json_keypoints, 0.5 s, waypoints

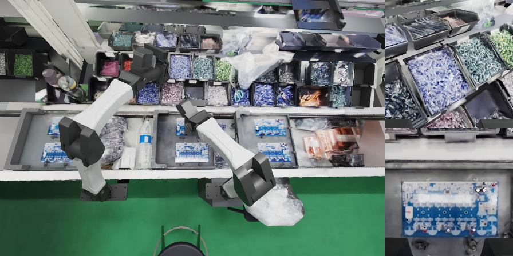R 261 -116 178, 32 0 -95, 0 -100 0, 24. L 505 5 269, 64 -52 -57, -55 -82 13, 18. Camera 36 -67 956, 31 -6 -95, -1 -100 6
{"right": {"points": [222.3, -115.7, 291.7, 260.5, -93.7, 177.9, 260.6, -137.8, 178.0]}, "left": {"points": [427.9, 67.6, 336.5, 494.3, -10.4, 271.2, 515.3, 21.1, 266.1]}}

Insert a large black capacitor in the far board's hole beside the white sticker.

{"right": {"points": [223.2, -115.5, 293.5, 262.1, -94.1, 179.9, 262.0, -137.8, 180.0]}, "left": {"points": [469.3, 53.0, 337.1, 558.7, 11.6, 266.0, 565.6, 49.2, 263.2]}}
